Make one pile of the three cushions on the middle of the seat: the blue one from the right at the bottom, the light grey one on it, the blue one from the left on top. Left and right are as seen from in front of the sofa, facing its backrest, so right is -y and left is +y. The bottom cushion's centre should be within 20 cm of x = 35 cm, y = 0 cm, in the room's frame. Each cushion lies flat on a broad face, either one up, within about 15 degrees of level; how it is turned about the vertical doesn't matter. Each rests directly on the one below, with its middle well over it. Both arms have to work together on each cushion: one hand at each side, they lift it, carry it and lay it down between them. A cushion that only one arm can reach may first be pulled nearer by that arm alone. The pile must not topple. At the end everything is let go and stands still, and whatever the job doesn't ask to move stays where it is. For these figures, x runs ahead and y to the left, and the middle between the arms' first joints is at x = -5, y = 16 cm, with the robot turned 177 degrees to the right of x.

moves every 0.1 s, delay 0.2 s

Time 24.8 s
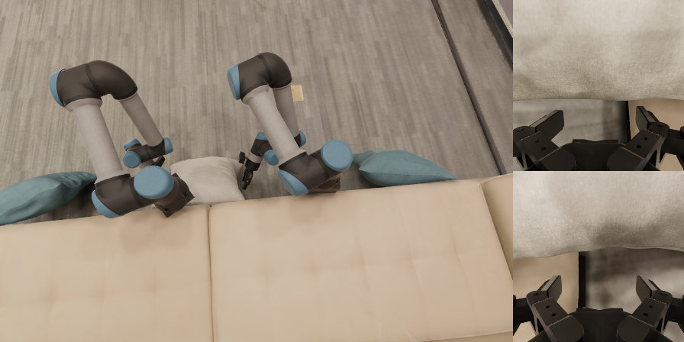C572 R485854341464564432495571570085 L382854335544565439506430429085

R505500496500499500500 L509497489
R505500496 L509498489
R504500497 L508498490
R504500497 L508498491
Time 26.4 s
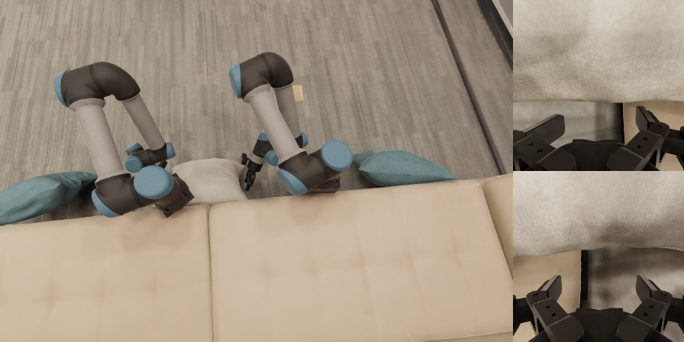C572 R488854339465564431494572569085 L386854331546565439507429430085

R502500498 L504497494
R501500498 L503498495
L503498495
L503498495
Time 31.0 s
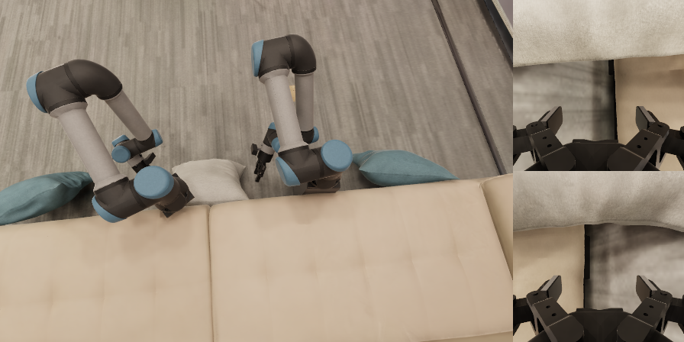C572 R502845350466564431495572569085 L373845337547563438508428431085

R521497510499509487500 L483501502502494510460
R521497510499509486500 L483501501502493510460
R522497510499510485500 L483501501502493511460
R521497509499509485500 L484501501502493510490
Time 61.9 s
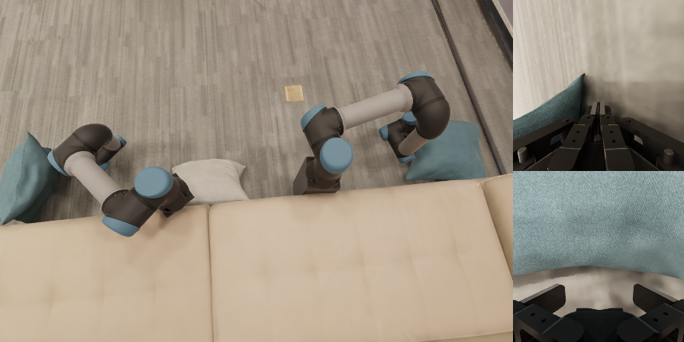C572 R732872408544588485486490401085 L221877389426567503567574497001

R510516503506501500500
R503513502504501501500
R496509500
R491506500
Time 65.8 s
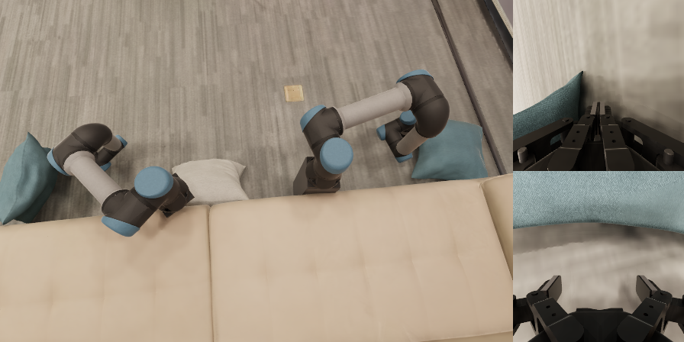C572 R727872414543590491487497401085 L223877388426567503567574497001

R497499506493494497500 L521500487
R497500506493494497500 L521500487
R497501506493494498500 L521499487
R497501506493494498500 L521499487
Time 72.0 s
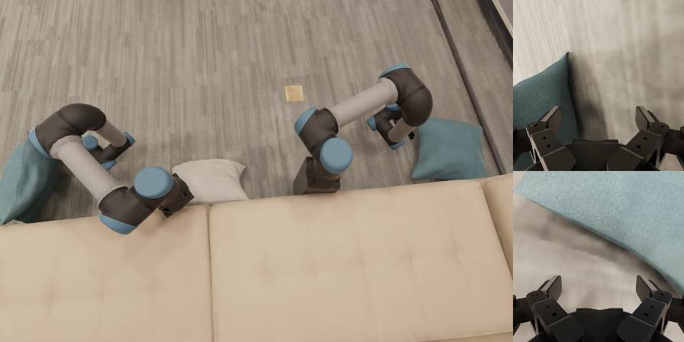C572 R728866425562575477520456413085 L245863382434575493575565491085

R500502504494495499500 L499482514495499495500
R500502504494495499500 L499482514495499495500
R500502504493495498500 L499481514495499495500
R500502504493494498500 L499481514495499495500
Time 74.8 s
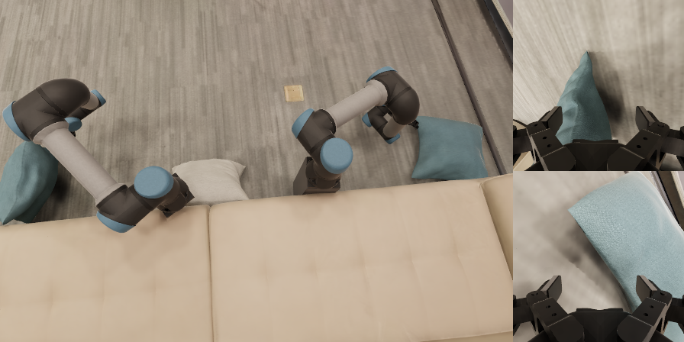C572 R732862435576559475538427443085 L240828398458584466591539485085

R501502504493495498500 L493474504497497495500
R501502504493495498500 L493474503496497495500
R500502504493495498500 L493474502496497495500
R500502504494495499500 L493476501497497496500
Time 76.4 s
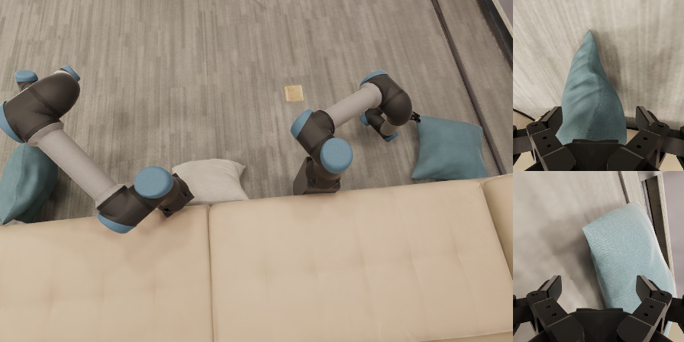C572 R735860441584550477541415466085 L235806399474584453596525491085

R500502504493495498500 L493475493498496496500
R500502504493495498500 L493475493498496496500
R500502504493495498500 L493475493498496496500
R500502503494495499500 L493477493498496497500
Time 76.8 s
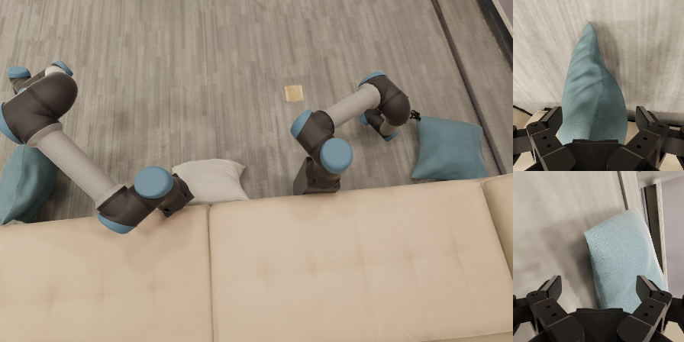C572 R735859442585547478541413473085 L233801398478584450597522494085

R500502503494496499500 L494478492497496497500
R500503503494496499500 L495480491498496497500
R500503503495496499500 L496482491498496497500
R500503502495496499500 L497484491498496497500
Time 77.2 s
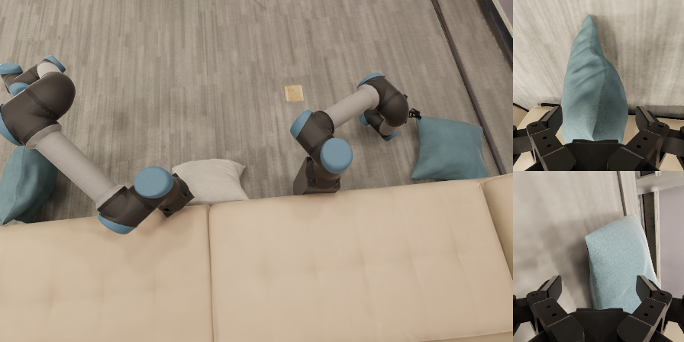C572 R736859444587545479541411478085 L232796396481583447598519496085

R499503502496497499500 L497485492498497498500
R499503502496497499500 L497486492498497498500
R499503501496497499500 L497488493499497498500
R499504501496498499500 L497489493499497498500
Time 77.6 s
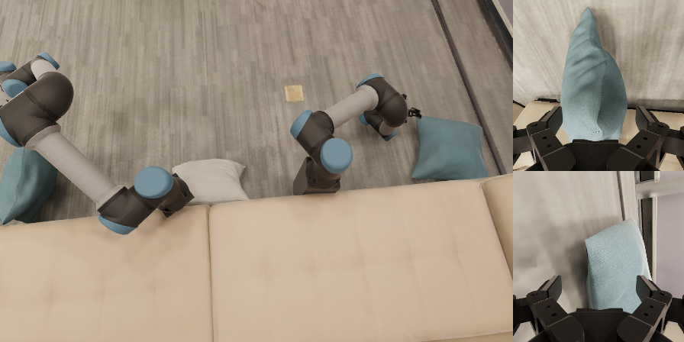C572 R736858445588544480541410483085 L231792394485582445599517498085

R499504500497498499500 L498490494
R498504500497498500500 L498491494
R498504500497498500500 L498492495499498499500
R498504500 L498493495
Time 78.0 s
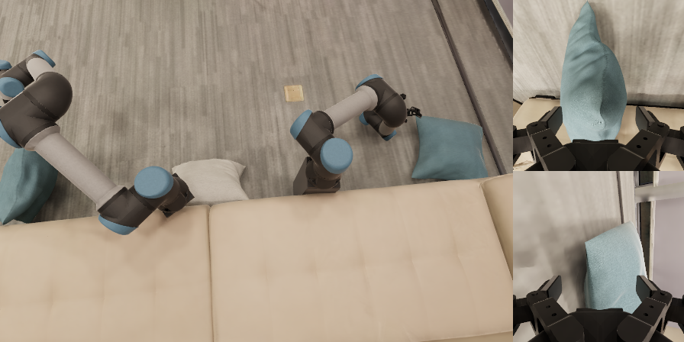C572 R736858445588542481540410486085 L231790393487582444599516500085

R498504500 L498493496
R498504500 L498494496499498499500
R498504500498499500500 L498494496
R498504500 L498494496
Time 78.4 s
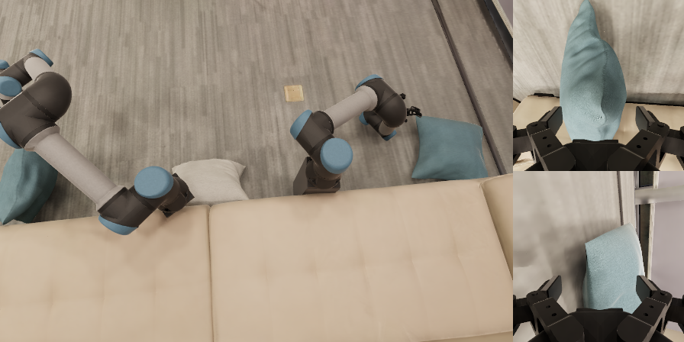C572 R737858446589542481540409488085 L231788392488582443599515501085

R499504499 L498496496
R499503499498499499500 L499497496
L499497496
R500501500 L499497497500499499500
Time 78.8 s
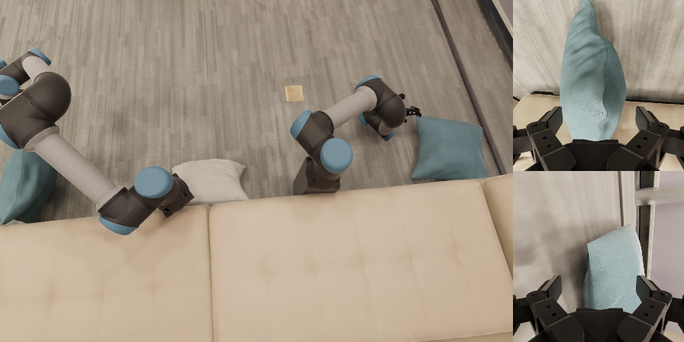C572 R736859446589542481541409489085 L231787391489581443599515502085

R501500501 L499496497
R501499501499499500500 L499496497
R501498502 L499495497499498499500
R501498502 L498495497
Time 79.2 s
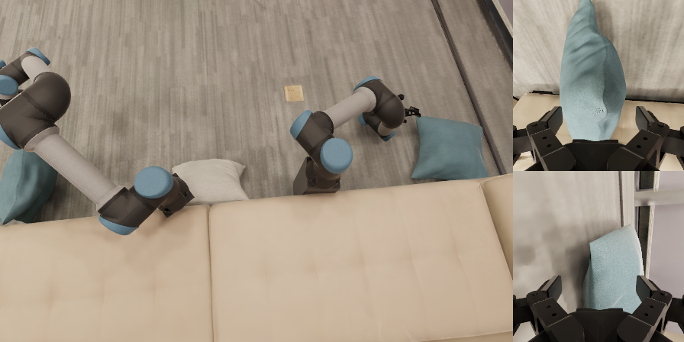C572 R736859446589541481540409491085 L231786391490581443599514502085

R501498501 L498496497
R501498501 L499498497
R501498501 L499501497
R501498501 L500502497
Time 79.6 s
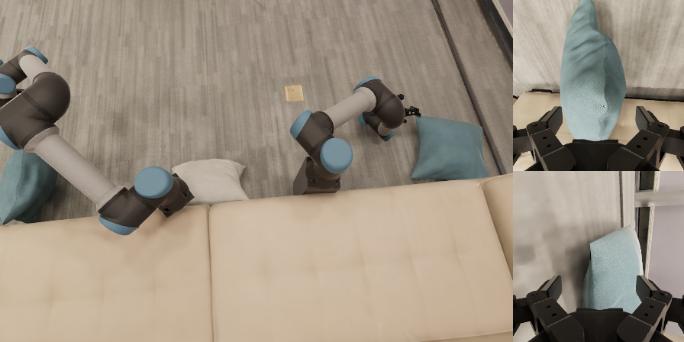C572 R736859446589541481540409492085 L230784390490581442599514503085

R501498501 L500503498
R501498501 L500503498
R501498501 L500503498
R501498501 L500503499
L500502499
hold
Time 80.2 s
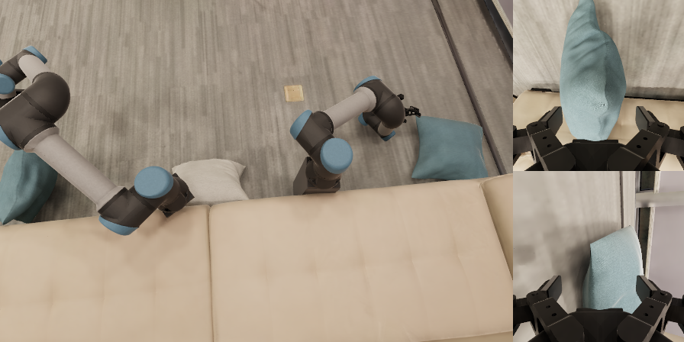C572 R736859446589541482540409492085 L230785390491581442599514503085

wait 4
R504502499 L500505497
R509504498 L500510494
R513506497 L500515491
R516509495 L501519489
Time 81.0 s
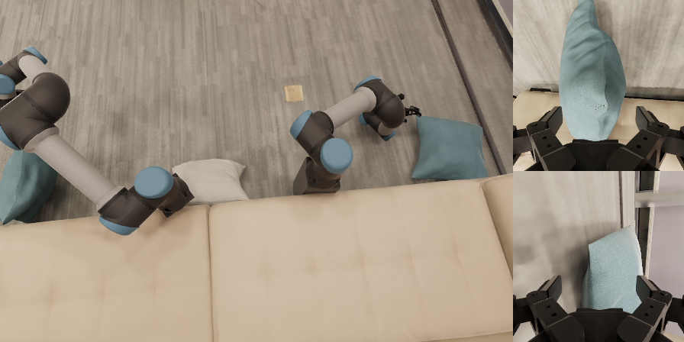C572 R737858446589541482540409491085 L230785390491581442599514503085

R517512494 L501521487
R518513493 L502522486
R516513493 L502521487
R516513493 L502521487
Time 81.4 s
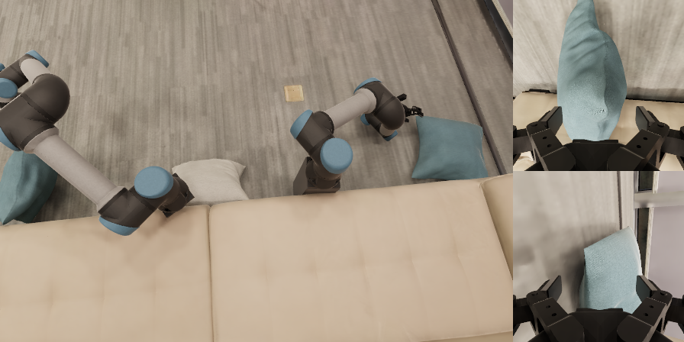C572 R740859446590541482540409491085 L230789388491581442599514504085

R516513493 L502521487
R516513493499501500500 L502521487
R515513493 L501521487
R514513493 L501520487499500500500
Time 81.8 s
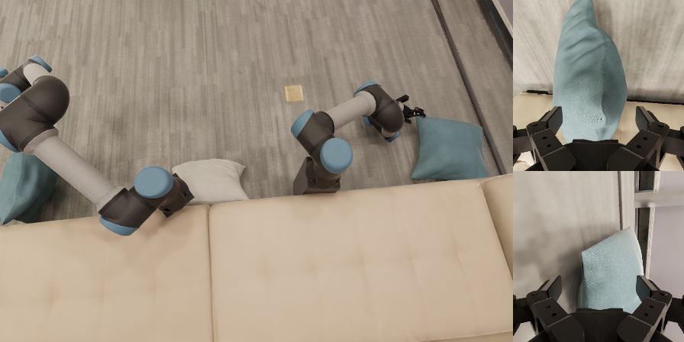C572 R745861445590541482540409491085 L230794384491581442599514504085

R513512493 L501519488
R512512493 L502517489
R511511493 L502515490
R510511494 L502514491
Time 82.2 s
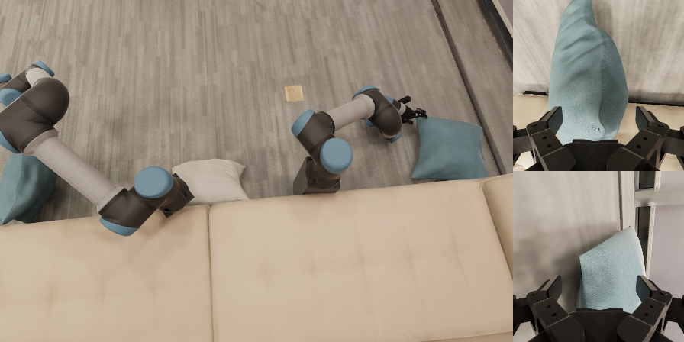C572 R749862445590540481539408491085 L230798382491581442599514504085

R509511494 L501511493
R509510494 L501508495
R508510494 L501505496
R507510494 L501503497
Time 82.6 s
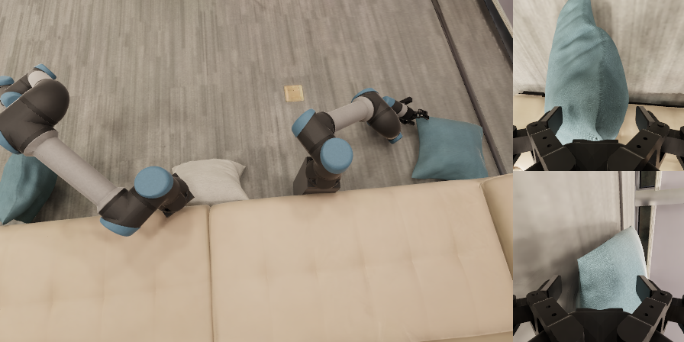C572 R751864444590540481539408491085 L230801380491581442599514504085

R506509494 L501503498
R506509495 L501502498
R505509495 L501502499
R504509495
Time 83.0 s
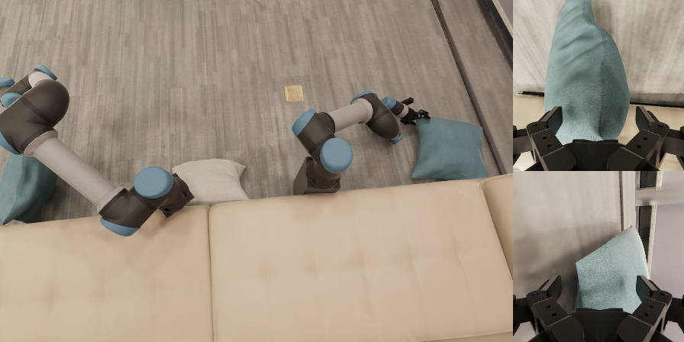C572 R753865444590540481539408491085 L230801380491581442599514504085

R504508495499501501500
R503508495
R503508495
R503508495
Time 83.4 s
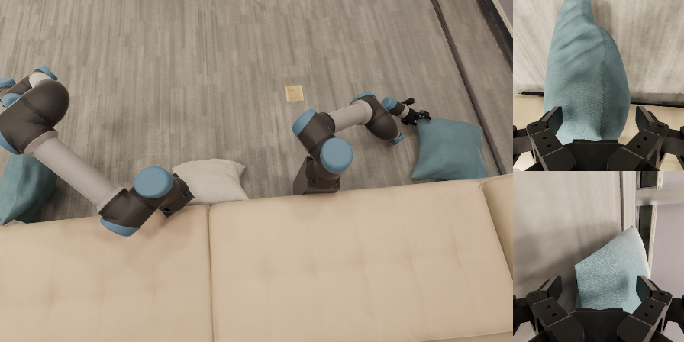C572 R754865444590540481539408491085 L231802379491581441599514503085

R503508494
R503507494
R503507494
R502507495
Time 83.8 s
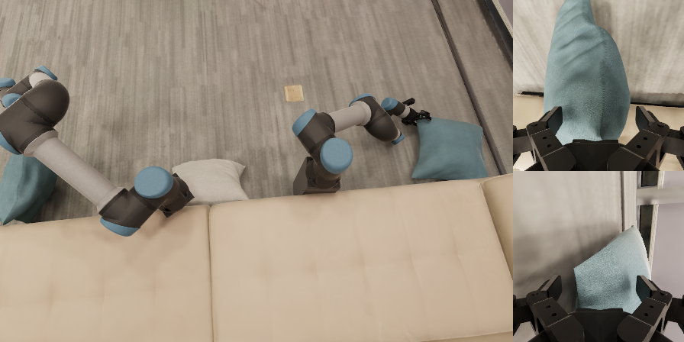C572 R755866443589540480539408491085 L231802379491581441599514503085

R502508495
R502508495
R502508495
R502507495
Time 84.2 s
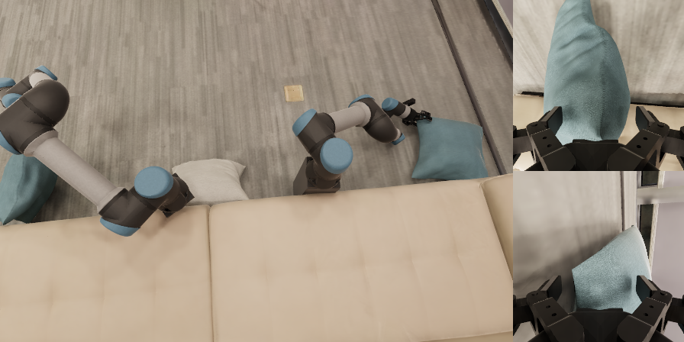C572 R756866443589540480539408491085 L231802379491581441599514503085

R501507495
R500506496
R499506496
R499506496
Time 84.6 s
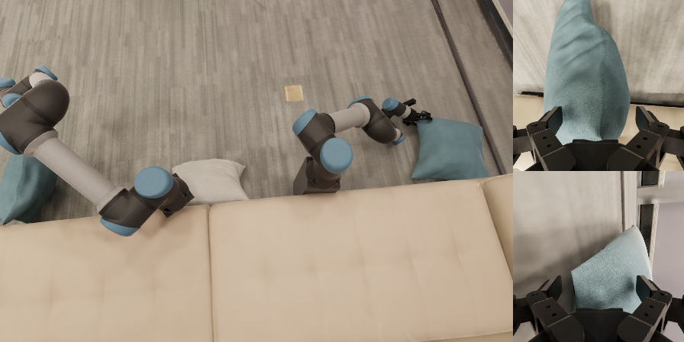C572 R757866443589540480539408491085 L231802379491581441599514503085

R499506496
R499505496
R499503497
R499502498
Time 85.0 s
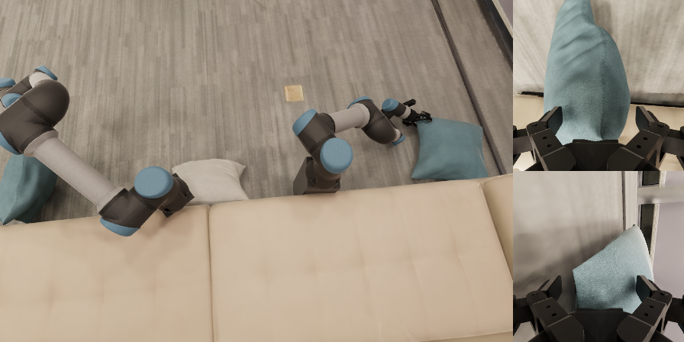C572 R757867442589540480540409491085 L231802379491581441599514504085

hold
R500500500500500500460 L500499500499500500460
R500500500500500500460 L500499500499500500460
R500500500500500500460 L500500500499500500460
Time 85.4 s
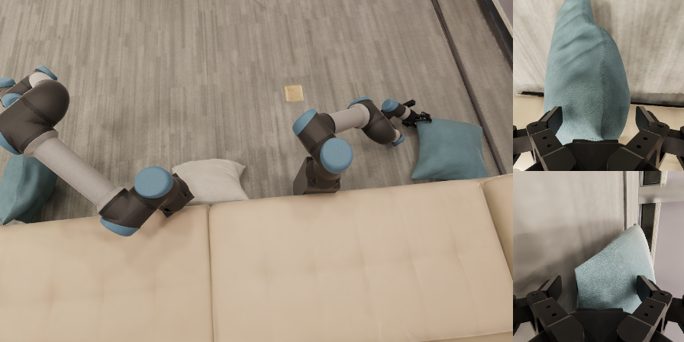C572 R757868442589541480540409492085 L231802379491581441599514504085

hold
R499499501500500500460 L500500500500500500460
R498502500500500501460 L501501500500500500460
R498503500500500501460 L501501500500500500460
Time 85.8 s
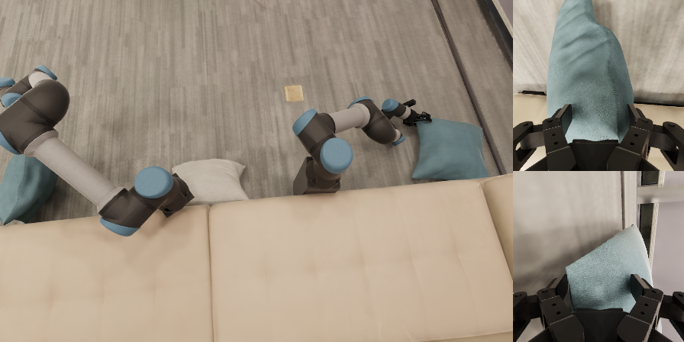C572 R757867442590540480539408491071 L230801380491580441599514503059

R498503500500500501460 L501501500500500500460
R499503501 L501501500500500500460
R499503501
R499503501
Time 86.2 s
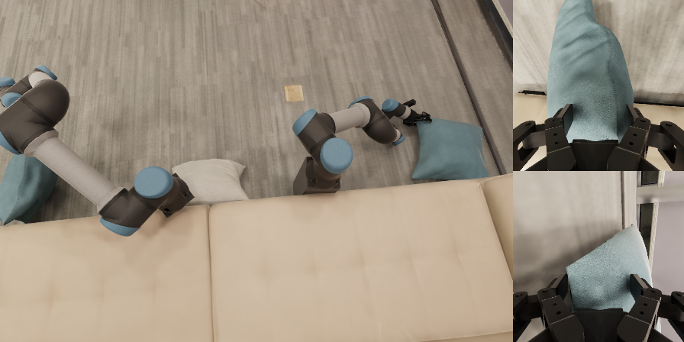C572 R757867442590540480539408491070 L230801380491580441599514503059

R499503501
R499503501
R499503501
R499503501
R499503501
R499503501
R499503501
R499503501
R499503501
R499503501
R499503501
R499503501
R499503501
R498503501
R498503501
R494503501500499501490 L506503500501500502490
R490503500500497501490 L511505501501500504490
R487503500500496501490 L516507502501500506490
R484503501500494501490 L519508503501500507490
R482503501500494501490 L521509503502500508490
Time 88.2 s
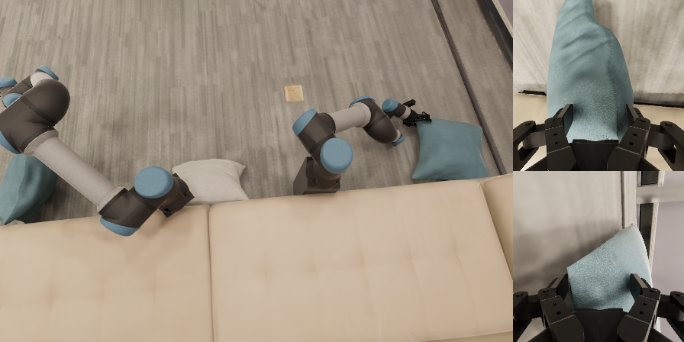C572 R756866442590540481539408491069 L232802380489580441599516503059

R481503502500493501490 L523509503502500508490
R480503502500493501490 L523510504502500508490
R481503503500493501490 L523510504502500507490
R479502503499493501490 L523511504502500507490
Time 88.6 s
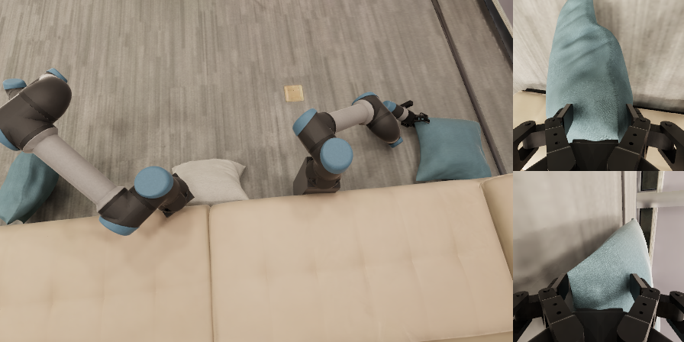C572 R753866441590540484539408493069 L236804380484580442598522503059

R477502502499492501490 L523512504502500507490
R475501502499492501490 L523514504502500507490
R474501502500491501490 L523515504501500508490
R473501502500491501490 L523516504501500508490
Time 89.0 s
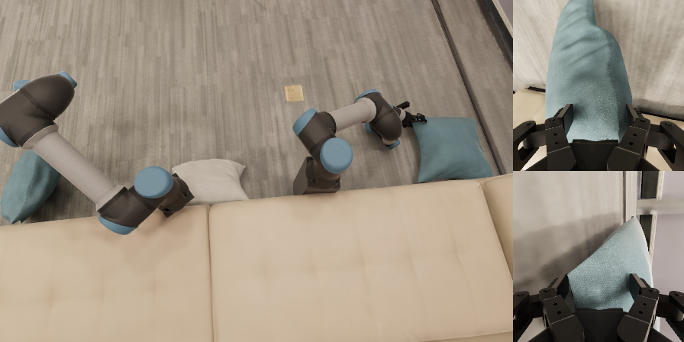C572 R748866441591540490540408496068 L241806381478579443596529504059

R473500502500491501490 L523516504501500508490
R473500502500491501490 L522517504502500507490
R474500502500491501490 L522518504502500507490
R474499502500491501490 L521519504502500507490
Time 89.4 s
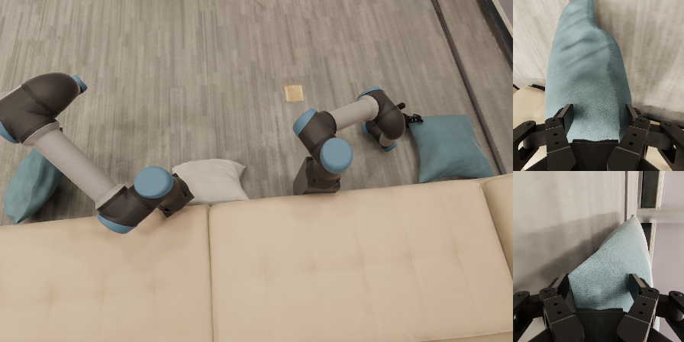C572 R742866441592540496540408499068 L247808382472578444593536504059

R474499502500491501490 L520520504502500507490
R474499502500492501490 L520521504502500507490
R473498502500492501490 L520522504502500507490
R473498501500492500490 L519523504502500507490
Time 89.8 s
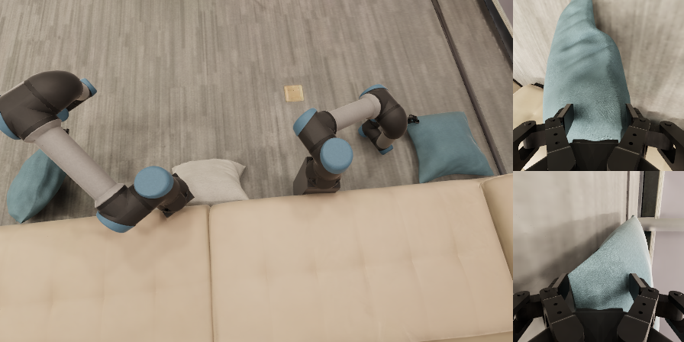C572 R736866440591540502540409501067 L251811382467577445591542504058

R473498501500492500490 L519523504502500507490
R474498501500491500490 L519523503501500507490
R500500500500500500490 L500500500500500500490
R500500500500500500490 L500500500
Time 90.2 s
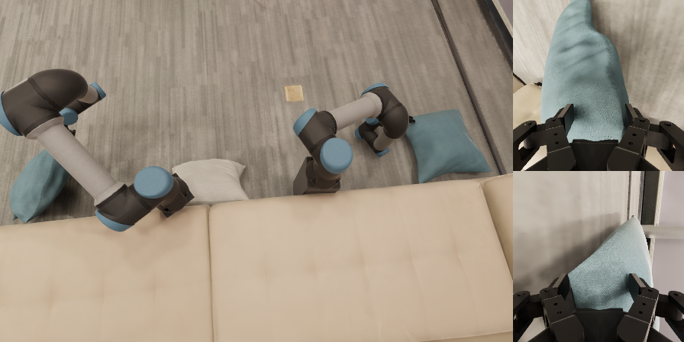C572 R730866440591540508540408504067 L255814383463575446588547504058

R504500501 L498497499
R503500501 L499496499
L495493498
L495494498
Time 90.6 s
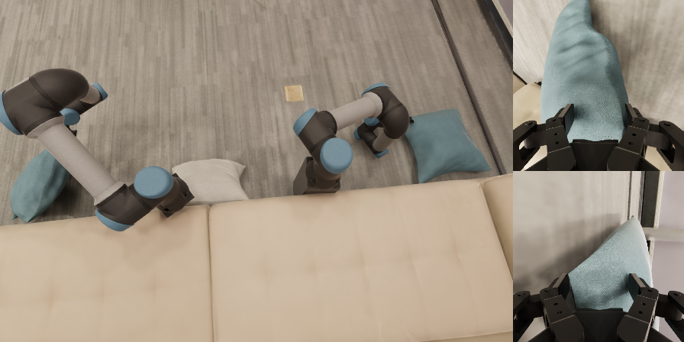C572 R730866440591540508540409504067 L256814383463575446588547504057

L495494499
L496495499
L496496499
L497496499
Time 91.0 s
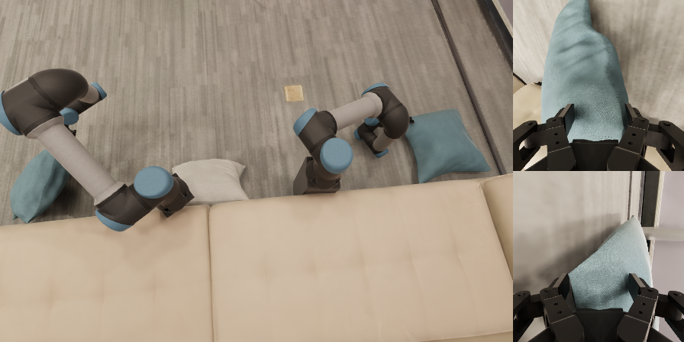C572 R730866440591540508540409504067 L255814383463575446589546504057

L497496499
R494500501500498500490 L502498500501500503490
R487499501500496500490 L507500501501500505490
R481499501500494500490 L512502502502500507490
R478499502500493501490 L516504503502499508490
R476499502501492501490 L519504503502499508490
R475499503501492501490 L520504504502499508490
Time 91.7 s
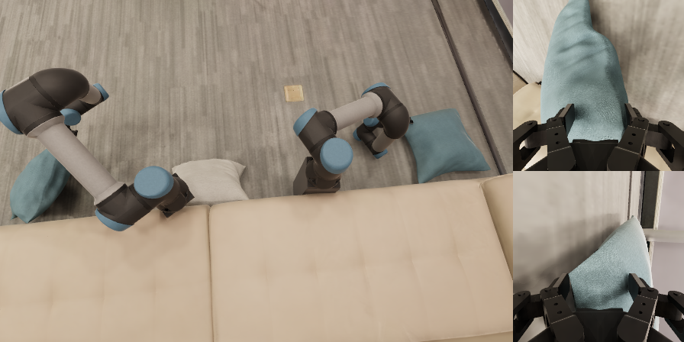C572 R727866439591540510540408505067 L257815383460574446587549504056

R474499503501491501490 L521504504502500509490
R478499503500493501490 L517503504502500507490
R478499502500493501490 L516505505502500507490
R478500501500493500490 L515506505502500507490
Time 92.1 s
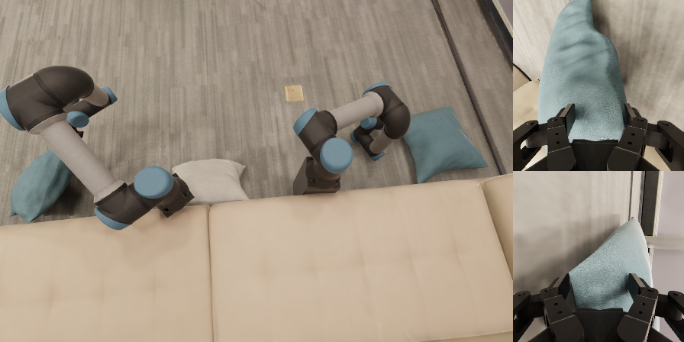C572 R721865439590540516540409507067 L262817384456572447583555505055

R476499501500493500490 L516508506502500507490
R475499500500493500490 L517511506502500507490
R474499500500493500490 L518513505502500507490
R474499500500493500490 L518514505501500507490
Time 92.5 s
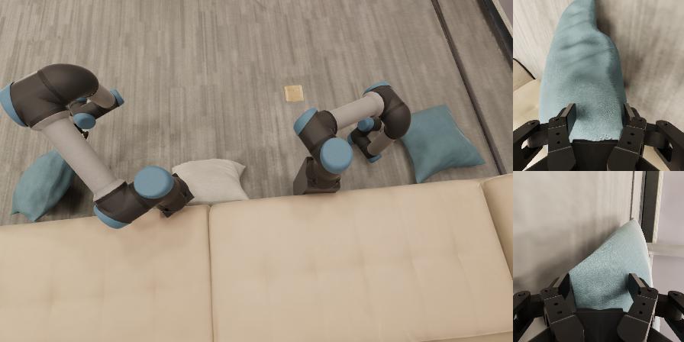C572 R716865439589540520539408509066 L266818385452570448580559506053

R474499500500493501490 L519514505501500507460
R477499500500493501490 L517513505501500507460
R477499500499493501490 L517513505501500507460
R476499500499493500490 L517513506501500507460
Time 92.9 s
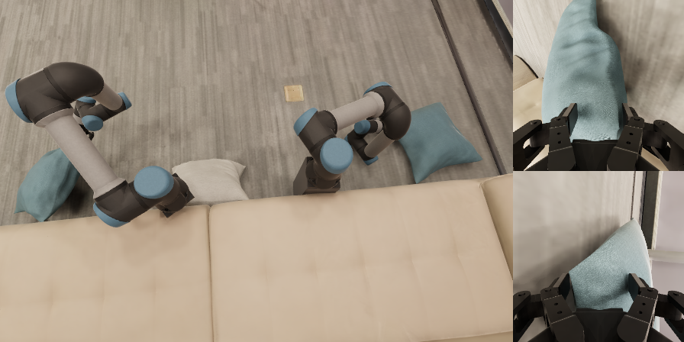C572 R710865439588540525539408510066 L270822386448568449577564507049

R476500500499494500490 L518513506501500506460
R475499499500494500490 L518513507501500506460
R474500499500494500490 L519513508501500506460
R473500499500494500490 L519513508501500506490
